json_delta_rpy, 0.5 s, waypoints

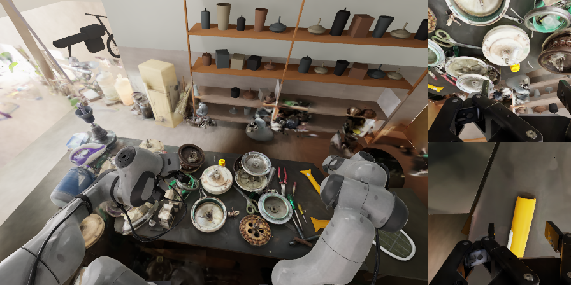R 544 -687 73, 6 4 -100, -38 92 1, 65. L 406 156 398, 44 -31 -84, 58 81 0, 82. Camera -101 -4 1111, 71 2 -71, 3 -100 0

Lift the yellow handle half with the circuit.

{"right": {"position": {"x": 32.3, "y": 31.2, "z": -10.5}, "rotation": {"roll": -1.7, "pitch": 3.2, "yaw": -6.1}, "grip": 0.74}, "left": {"position": {"x": 12.8, "y": -51.3, "z": 1.5}, "rotation": {"roll": -1.2, "pitch": -1.1, "yaw": -8.0}}}
